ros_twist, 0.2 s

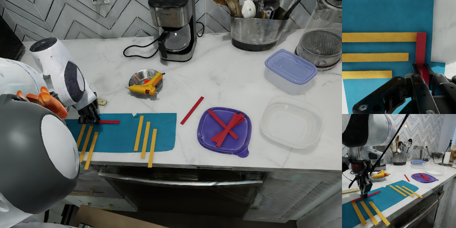R 396 278 20, 1 0 -100, 98 18 1, 11. Camera 27 -191 702, 53 25 -81, 26 -96 -12

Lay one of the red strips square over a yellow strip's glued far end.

twist: {linear: {x: 0.003, y: -0.001, z: 0.000}, angular: {x: 0.00, y: 0.00, z: 0.00}}
gripper: {position: 0.024}
